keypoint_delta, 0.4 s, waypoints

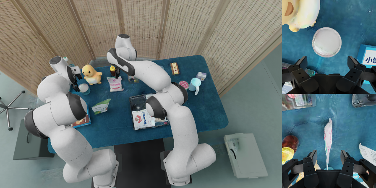R -195 989 604, -26 93 -25, 8 -24 -97, 50. L -506 1042 531, 0 100 -1, 41 -1 -91, 85. Camera 1170, -1 91 40, 100 1 0

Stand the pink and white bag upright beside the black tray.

R493499503501501509504502500 L500500500502500496498500504
